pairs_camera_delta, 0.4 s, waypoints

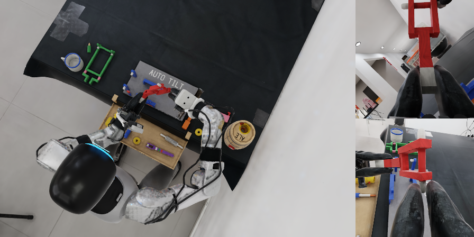R -16 -81 1077, -72 -49 49, 54 -84 -3, 7. L -117 -71 1125, 62 -76 -22, 66 35 67, 14. Camera 1220, 0 -19 -98

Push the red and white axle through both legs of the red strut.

R: position x=-4 y=-2 z=-4 rotation rx=+0.6 ry=-1.2 rz=-0.8 grip=-7 | L: position x=+1 y=+0 z=+1 rotation rx=-0.3 ry=-0.5 rz=+0.8 grip=-14
